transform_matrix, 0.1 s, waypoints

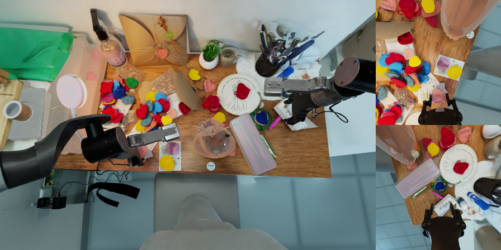R 371 -283 114, 2 14 -99, 98 -19 0, 54. L 267 194 42, 3 -7 -100, -96 -29 -1, 46. Camera 193 29 756, 22 0 -98, -4 -100 -1
right matrix: 0.187 0.982 0.022 0.371 0.972 -0.188 0.138 -0.283 0.140 -0.004 -0.990 0.114; gripper: 0.054
left matrix: 0.290 -0.956 0.028 0.267 -0.954 -0.292 -0.070 0.194 0.075 -0.006 -0.997 0.042; gripper: 0.046

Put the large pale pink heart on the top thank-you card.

right matrix: 0.191 0.981 0.026 0.371 0.971 -0.193 0.138 -0.283 0.140 -0.001 -0.990 0.113; gripper: 0.053
left matrix: 0.290 -0.957 0.027 0.266 -0.954 -0.291 -0.070 0.194 0.074 -0.005 -0.997 0.033; gripper: 0.038
